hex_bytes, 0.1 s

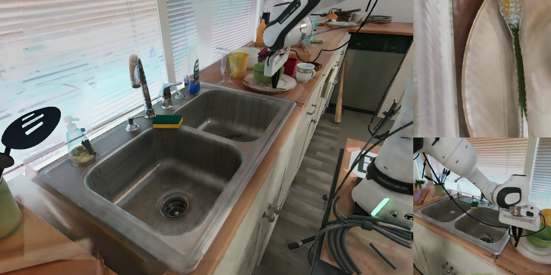R 309 408 996, 7 99 8, 56 -11 82, 4. Camera 445, -2 58 82, 100 3 0

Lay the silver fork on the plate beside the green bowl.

7F27F4818800800800B4A
